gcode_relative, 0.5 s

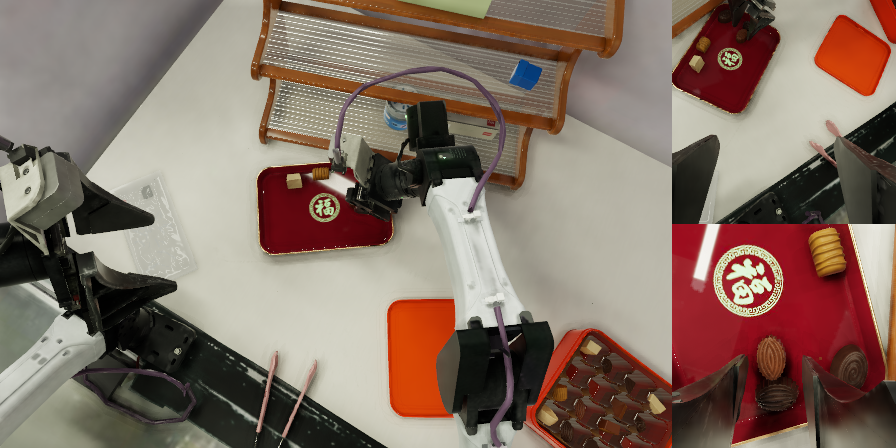R 391 89 36, -22 66 -71, 95 32 1, 39. L 135 213 319, 71 -56 -44, -50 -83 24, 86. Camera 150 -2 761, 23 14 -96, 51 -86 0

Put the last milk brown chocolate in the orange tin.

T1 G91 G1 X0.4 Y0.6 Z-4.4 A0.0 B0.0 C0.0 S39.5
